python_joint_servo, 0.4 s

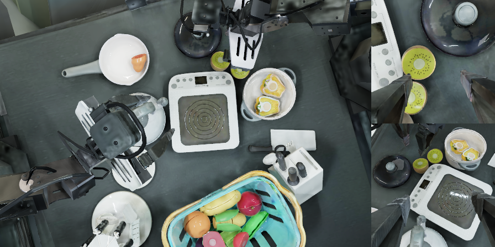R joints -9 -17 34 55 27 -67, -21 -41 240, -26 80 -54, 95 31 0, 60. L joints -25 -2 34 5 40 -5, -136 140 75, -7 -28 -96, -91 40 -5, 49. Camera 17 -2 788, -2 1 -100, 29 96 0
right.servo_j([-0.153, -0.295, 0.602, 0.968, 0.473, -1.166])
right.gripper.move(0.060)
left.servo_j([-0.433, -0.039, 0.598, 0.092, 0.698, -0.086])
left.gripper.move(0.049)

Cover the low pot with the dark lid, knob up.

left.servo_j([-0.484, 0.069, 0.451, 0.074, 0.755, -0.138])
left.gripper.move(0.048)
